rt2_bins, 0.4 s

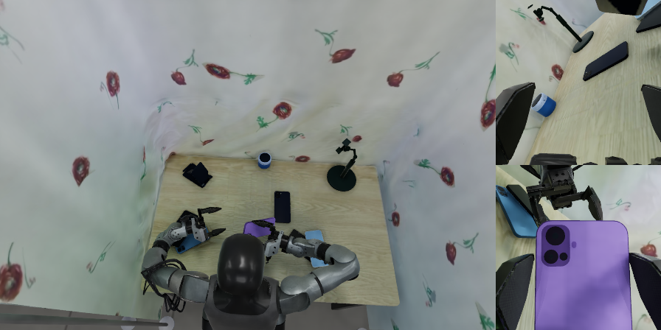R 220 -11 159, 26 96 -11, 71 -11 70, 71. L 264 113 125, 36 -93 -6, -67 -21 -71, 81. Camera -86 -6 1206, 48 3 -87, 9 -100 1

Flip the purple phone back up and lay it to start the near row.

0 134 130 110 104 146 77 163 127 153 116 144 150 170 0
